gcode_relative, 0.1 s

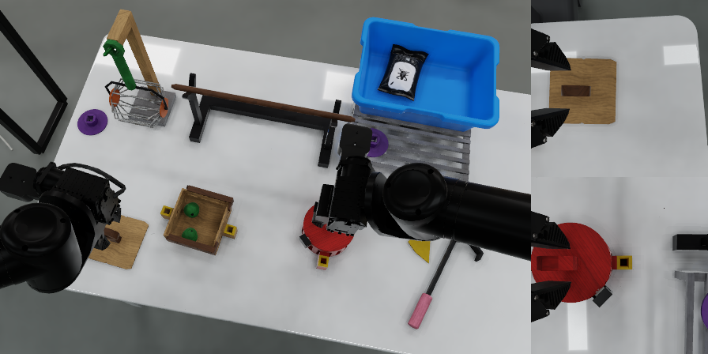R 411 -63 94, 14 -1 -99, -3 -100 1, 38. L 313 370 97, 1 17 -99, 100 -9 0, 42. Camera 142 22 896, 39 7 -92, 18 -98 0

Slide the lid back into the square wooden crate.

T1 G91 G1 X-0.7 Y0.8 Z7.8 A0.0 B0.0 C0.0 S37.6
T2 G91 G1 X0.0 Y0.0 Z0.0 A0.0 B0.0 C0.0 S41.9
